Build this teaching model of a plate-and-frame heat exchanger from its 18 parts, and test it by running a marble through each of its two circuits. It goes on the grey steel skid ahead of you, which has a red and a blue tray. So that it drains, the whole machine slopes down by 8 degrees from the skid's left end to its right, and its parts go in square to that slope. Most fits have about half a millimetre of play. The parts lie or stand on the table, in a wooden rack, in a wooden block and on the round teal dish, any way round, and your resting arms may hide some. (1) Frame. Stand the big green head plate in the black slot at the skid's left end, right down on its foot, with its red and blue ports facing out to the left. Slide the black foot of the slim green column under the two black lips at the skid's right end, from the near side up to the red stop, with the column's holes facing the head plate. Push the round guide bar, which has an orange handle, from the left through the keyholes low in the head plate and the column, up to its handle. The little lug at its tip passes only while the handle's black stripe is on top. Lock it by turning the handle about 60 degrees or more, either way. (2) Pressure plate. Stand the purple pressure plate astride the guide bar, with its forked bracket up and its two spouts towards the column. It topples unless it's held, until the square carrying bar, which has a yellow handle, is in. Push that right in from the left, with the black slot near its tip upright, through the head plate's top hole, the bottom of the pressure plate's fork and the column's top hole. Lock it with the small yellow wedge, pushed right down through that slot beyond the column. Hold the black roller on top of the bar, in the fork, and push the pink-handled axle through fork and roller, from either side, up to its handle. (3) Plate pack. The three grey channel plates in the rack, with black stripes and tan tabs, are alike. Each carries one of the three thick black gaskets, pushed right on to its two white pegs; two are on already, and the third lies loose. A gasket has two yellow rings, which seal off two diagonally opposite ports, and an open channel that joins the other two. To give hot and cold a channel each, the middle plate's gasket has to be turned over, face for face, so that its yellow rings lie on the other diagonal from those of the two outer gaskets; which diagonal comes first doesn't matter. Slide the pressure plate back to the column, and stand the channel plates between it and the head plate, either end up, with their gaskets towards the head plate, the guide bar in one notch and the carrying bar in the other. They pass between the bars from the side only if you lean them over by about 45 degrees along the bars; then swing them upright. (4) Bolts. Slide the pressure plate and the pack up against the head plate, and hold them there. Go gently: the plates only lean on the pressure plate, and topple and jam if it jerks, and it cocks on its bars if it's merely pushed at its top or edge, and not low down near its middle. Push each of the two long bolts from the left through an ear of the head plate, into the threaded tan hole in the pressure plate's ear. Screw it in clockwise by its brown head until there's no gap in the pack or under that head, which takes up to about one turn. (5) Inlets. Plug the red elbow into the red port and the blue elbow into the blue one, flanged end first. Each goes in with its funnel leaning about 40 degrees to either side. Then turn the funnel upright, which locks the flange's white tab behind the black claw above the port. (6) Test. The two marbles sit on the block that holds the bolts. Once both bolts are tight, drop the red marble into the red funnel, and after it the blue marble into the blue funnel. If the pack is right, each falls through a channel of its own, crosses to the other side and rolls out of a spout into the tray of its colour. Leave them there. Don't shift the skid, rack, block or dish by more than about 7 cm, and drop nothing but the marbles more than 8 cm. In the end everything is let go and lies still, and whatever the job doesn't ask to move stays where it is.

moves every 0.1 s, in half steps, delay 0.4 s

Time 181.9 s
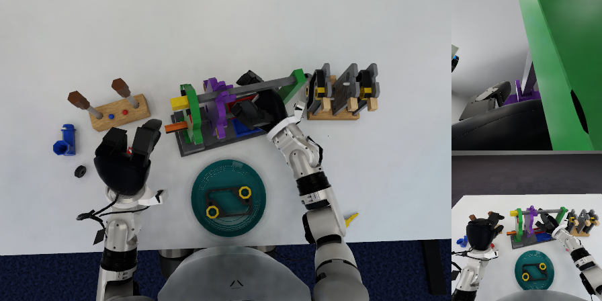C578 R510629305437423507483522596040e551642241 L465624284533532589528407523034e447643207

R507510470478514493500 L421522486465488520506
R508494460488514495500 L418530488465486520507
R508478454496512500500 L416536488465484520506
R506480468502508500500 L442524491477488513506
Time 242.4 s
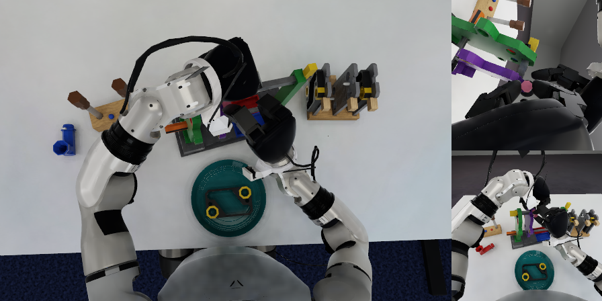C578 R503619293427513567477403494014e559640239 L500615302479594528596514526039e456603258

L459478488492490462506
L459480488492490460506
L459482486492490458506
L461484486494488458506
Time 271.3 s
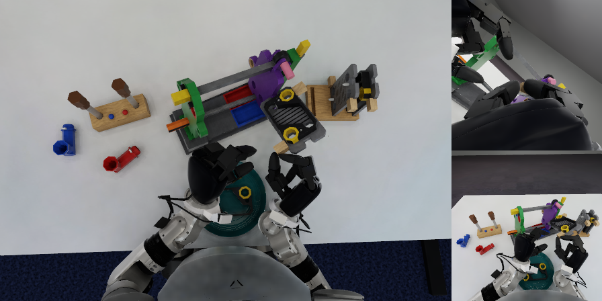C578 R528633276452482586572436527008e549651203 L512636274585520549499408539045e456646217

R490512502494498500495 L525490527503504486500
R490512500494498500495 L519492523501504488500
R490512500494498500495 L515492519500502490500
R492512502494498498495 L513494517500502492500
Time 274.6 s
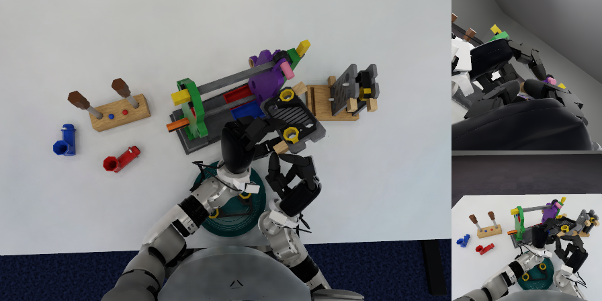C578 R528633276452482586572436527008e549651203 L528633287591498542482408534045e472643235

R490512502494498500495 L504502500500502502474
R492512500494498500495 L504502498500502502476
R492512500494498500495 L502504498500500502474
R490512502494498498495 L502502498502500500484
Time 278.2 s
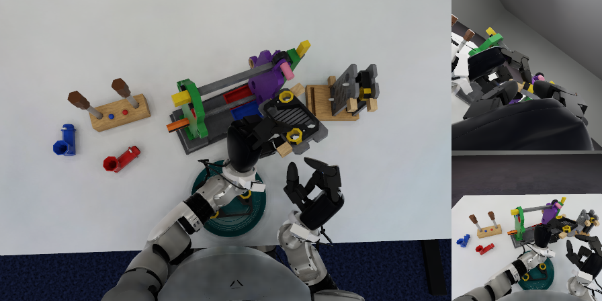C578 R536627271451485586570435529022e555647196 L530633287591497541482408534022e474642236

R494502498498498502505
R496500498500498500505
R498500498500500500505
R498500500500500500505
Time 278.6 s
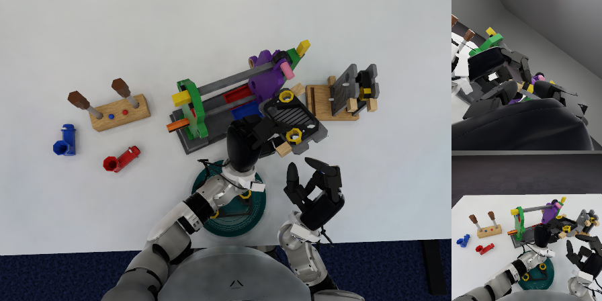C578 R536628271451486586571436530023e555647196 L530633287591498541482408534022e474642236

R498500500500500500505
R500500500500500498505
R500500500500500498505
R500500500500500500505
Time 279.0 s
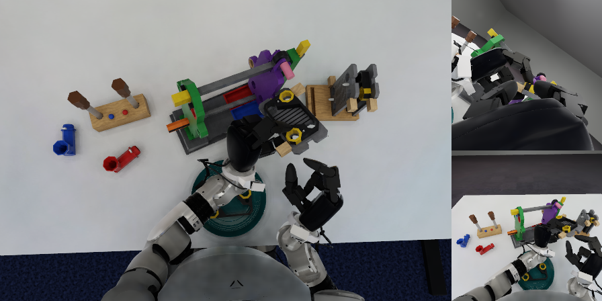C578 R535628270450486585571436531023e554647196 L530634287591498541482408534022e474642236

R504502500500496502505
R508502498498490504505
R516506499495480512506
R524508497493472518506
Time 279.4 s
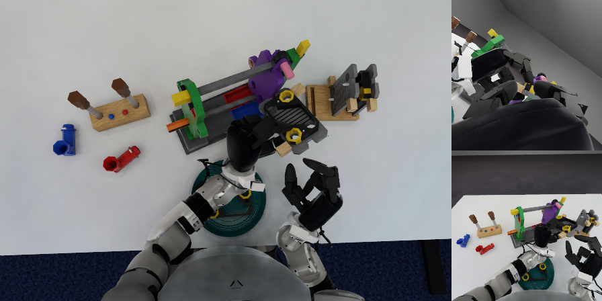C578 R535628270450486585571436531023e555647195 L530634287591498541482408534022e474642236

R528508497495466524506
R532508498493464526506
R534506496493462526506
R536506496493464526506
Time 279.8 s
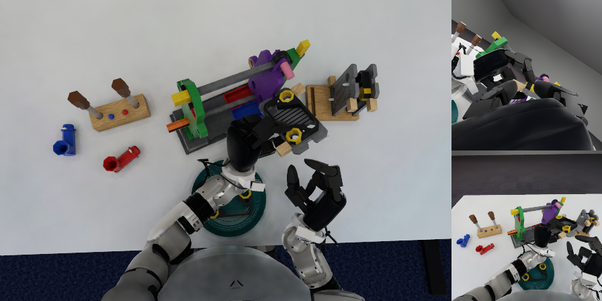C578 R536628270443486581569438538024e558645195 L530634287591498541482408534022e474642236

R538506498495464526507
R540506498495464526506
R542506498493466526507 L502498496
R532502500495480518506e520484505 L502498496e496500502
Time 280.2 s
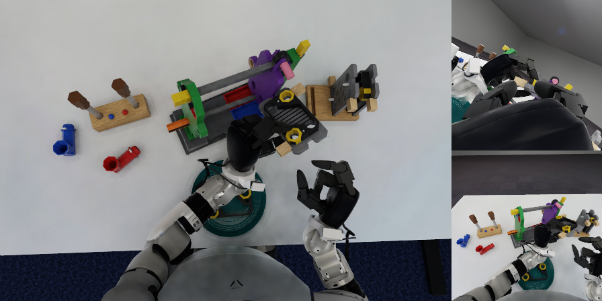C578 R540630269428481566565450557025e566640193 L530634287591498541482408534022e474642236

R534502500495480518506 L502496494
R536502498495474520506 L509490484
R532500502497482514506e515486511 L509490486e498502496
R534500502499482516506 L513486481
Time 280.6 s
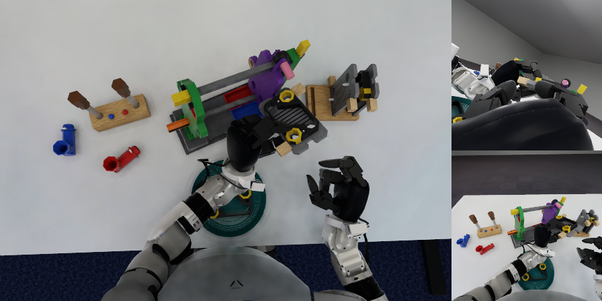C578 R545632268417473549556462574027e571636194 L530634287591498542483408534022e474642236

R532500502497480516506 L510480468504508500490
R536502502495478516506 L506474460504510502490
R528500501497486512506 L488468449508518510490
R522498503500494508505 L475464441511524519490
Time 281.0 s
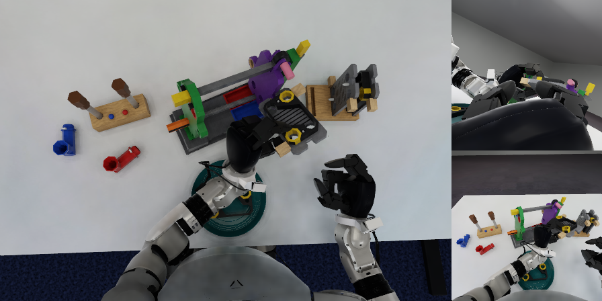C578 R548633267413466537547470583028e574633196 L530634287590501544483408535022e472642235

R516496503500500504505 L461462432515530527490
R514496505502504500505 L459458428515532529490
R514496505502504498505 L457456430515534529490
R512496505502504498505 L457454434515534525490
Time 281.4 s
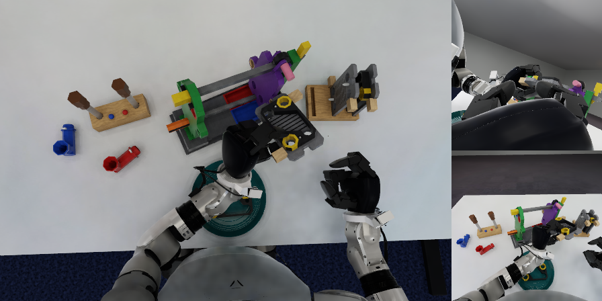C578 R551634267412460526538476589029e576632198 L527633284590508542492407536022e467643233

R510494504502504500505 L473448445511536523490
R508496502502502500505 L486444453507540522490
R506498502500502500505 L502434464503542520490
R502498502500500500505 L509432472501544520490
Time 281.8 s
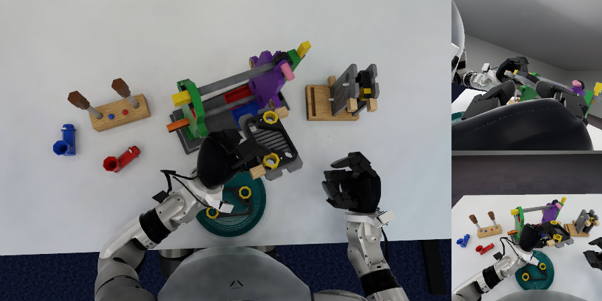C578 R552634267412459526537476590029e576632198 L517630275591528529519407530022e451641230

R500498502500500500505 L509442476503544516490
R498500502500498500505 L501458480505544516490
R490500510498494504505 L491484488511544515490
R481498517498490506500 L482496493515544511490
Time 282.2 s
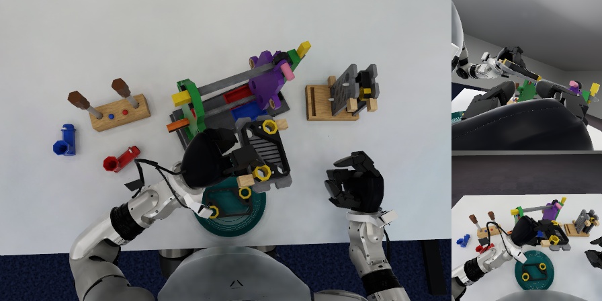C578 R553634267413459526538476589029e576632198 L514622270589544511541411522022e442633233

R469500525496482510500 L478508495518544509490
R462502530493478512500 L476512493518542509490
R460504532491478514500 L482510491514534505490
R465506528491480514500 L489504489510526502490
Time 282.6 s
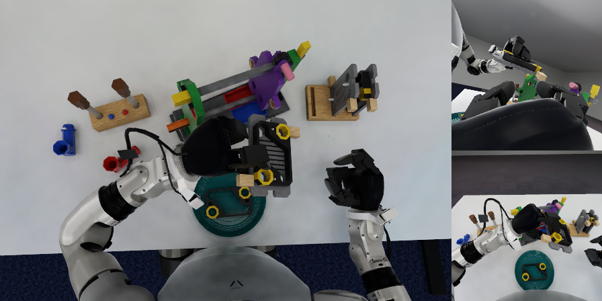C578 R552633269413457524537475590029e576633201 L514616269583555491556417504022e442624242

R473508521492484510500 L494500490506518500490
R477506517494486508500 L496496490504512498490
R479504515494488508500 L498494490502508496490
R481504513496490508500 L500492490504506496490
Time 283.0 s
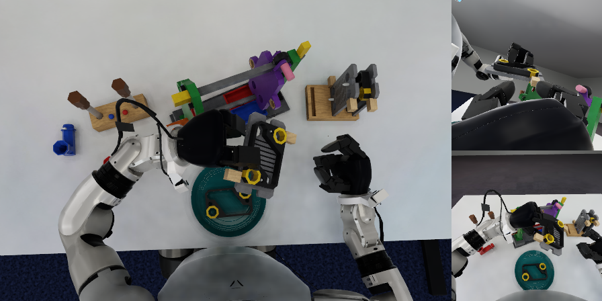C578 R546632274413452515528478594029e576635206 L511619269577561482560421489022e443621246

R483504511496490506500 L500490492502506496490
R483502511498490504500 L500490492502506494490
R483500511498492504500 L500490492502506494490
R484502509498492506500 L500492496
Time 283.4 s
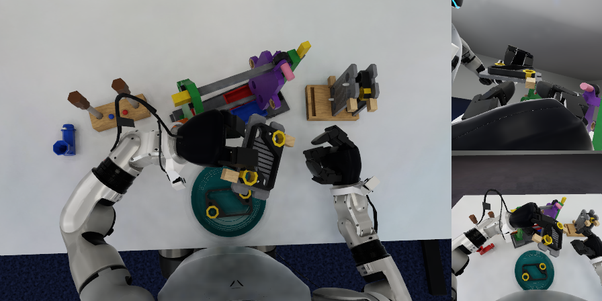C578 R542632278415448509521483596029e575637211 L510620269575563479561422486022e444620247

R488502507498494506500 L500494500
R492502504498496504500 L500496500
R494500502
R494500500
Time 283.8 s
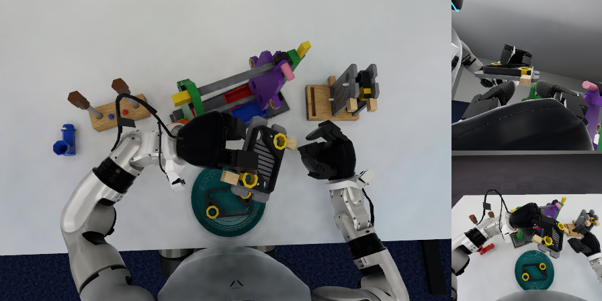C578 R541632279415447506517484597029e574638213 L510619268576562478559421483022e444620247

R496500500
R496498500
R496498500
R496498500
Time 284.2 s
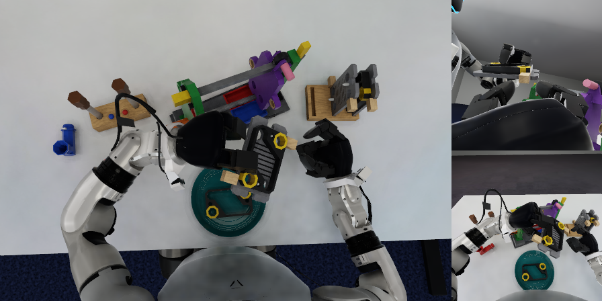C578 R540632280416446506516485598029e573639214 L510619268576561478559421483022e444620247

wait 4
R494496500
R490492498498504500500
R482484497498508500500
R474480495498508500500
R470480497500506498500
R470482499
R476488499
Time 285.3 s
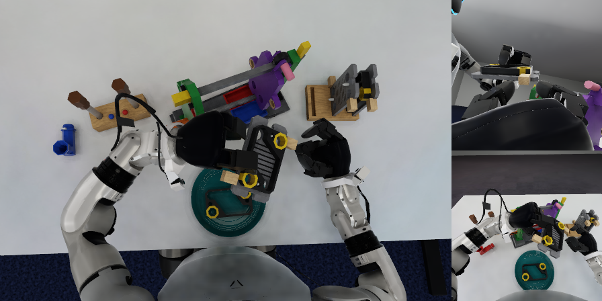C578 R538631280417444507517486597029e573639214 L510618268576561478559421483022e444620247

R482492499
R490496500500500498484
R494500500500500498484
R496502500500500498480
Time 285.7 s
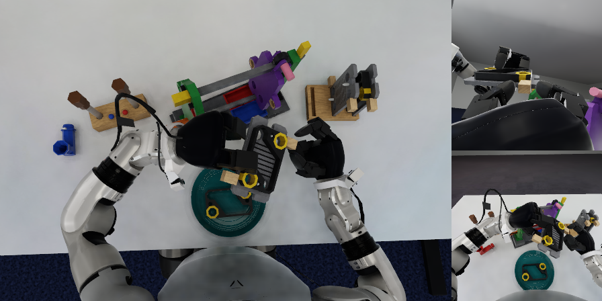C578 R534627280418444510521487597029e573639214 L510618268576561478559421483022e444620247

R498502500500500498485
R498500500500502498492
R498500500500502498493
R500502500500502498493
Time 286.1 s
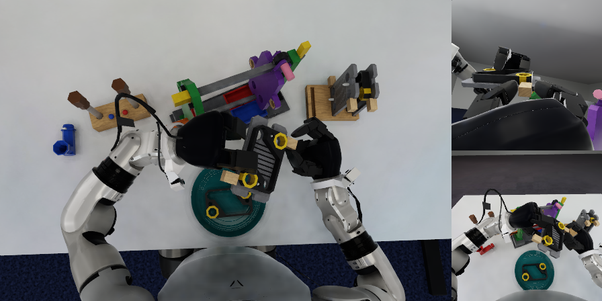C578 R532626280418444509520487597017e573639214 L510618268576561478559421483022e444620247

R500502500500500498487
hold
hold
hold
